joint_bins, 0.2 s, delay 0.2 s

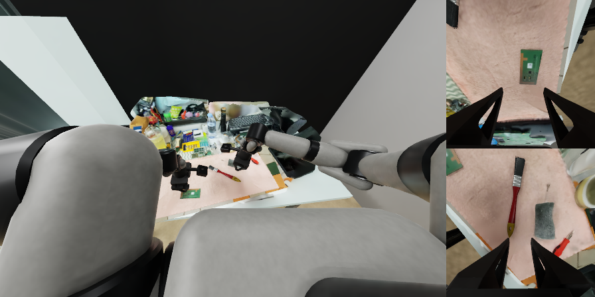R joints -39 31 -59 -115 17 79 -29, 435 -18 83, 7 19 -98, 94 -34 0, 39. L joints -29 79 -58 -140 -14 53 -55, 349 233 69, 0 0 -100, -100 -8 0, 72. Torso joints 609. Base. Camera 63 61 591, 70 0 -72, 0 -100 0

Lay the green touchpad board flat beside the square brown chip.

128 128 128 128 128 128 128 111 128 128 128 128 128 128 128 209 128 131 128 128
